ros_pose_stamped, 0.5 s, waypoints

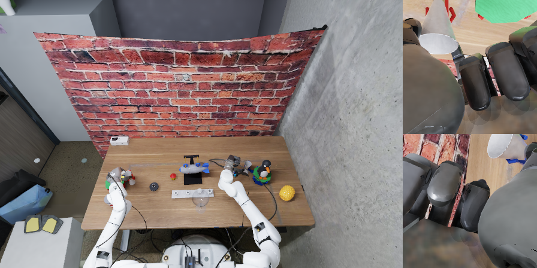R 668 -317 153, 25 -93 -27, -97 -25 -3, 60, tips -74 -129 230, -69 -203 231, -30 -140 134, -6 -137 140, 10 -146 127. L 598 438 159, 27 -21 -94, 55 83 -3, 40, tips -62 146 219, -63 200 220, -28 154 120, -7 157 116, 12 162 110. Camera -71 -41 1339, 65 0 -76, -2 -100 -1
right_pose: {position: {x: 0.6680, y: -0.3167, z: 0.1534}, orientation: {x: 0.623, y: -0.496, z: 0.486, w: 0.361}}
right_gripper: {position: 0.0601}
right_thumb: {thumb_x: -0.0738, thumb_y: -0.1286, thumb_z: 0.2303}
right_index: {index_x: -0.0688, index_y: -0.2030, index_z: 0.2305}
right_middle: {middle_x: -0.0296, middle_y: -0.1395, middle_z: 0.1339}
right_ring: {ring_x: -0.0060, ring_y: -0.1371, ring_z: 0.1395}
right_little: {little_x: 0.0097, little_y: -0.1461, little_z: 0.1270}
left_pose: {position: {x: 0.5984, y: 0.4378, z: 0.1594}, orientation: {x: 0.281, y: 0.944, z: -0.061, w: 0.160}}
left_gripper: {position: 0.0404}
left_thumb: {thumb_x: -0.0616, thumb_y: 0.1463, thumb_z: 0.2190}
left_index: {index_x: -0.0626, index_y: 0.2002, index_z: 0.2200}
left_middle: {middle_x: -0.0282, middle_y: 0.1535, middle_z: 0.1196}
left_ring: {ring_x: -0.0075, ring_y: 0.1570, ring_z: 0.1163}
left_little: {little_x: 0.0118, little_y: 0.1616, little_z: 0.1101}

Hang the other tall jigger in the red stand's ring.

right_pose: {position: {x: 0.6679, y: -0.3167, z: 0.1533}, orientation: {x: 0.623, y: -0.496, z: 0.486, w: 0.361}}
right_gripper: {position: 0.0624}
right_thumb: {thumb_x: -0.0739, thumb_y: -0.1288, thumb_z: 0.2303}
right_index: {index_x: -0.0685, index_y: -0.2022, index_z: 0.2306}
right_middle: {middle_x: -0.0295, middle_y: -0.1395, middle_z: 0.1340}
right_little: {little_x: 0.0097, little_y: -0.1462, little_z: 0.1270}
left_pose: {position: {x: 0.6174, y: 0.4423, z: 0.1510}, orientation: {x: 0.282, y: 0.944, z: -0.062, w: 0.160}}
left_gripper: {position: 0.0000}
left_thumb: {thumb_x: -0.0620, thumb_y: 0.1455, thumb_z: 0.2192}
left_index: {index_x: -0.0622, index_y: 0.1993, index_z: 0.2199}
left_middle: {middle_x: -0.0282, middle_y: 0.1534, middle_z: 0.1198}
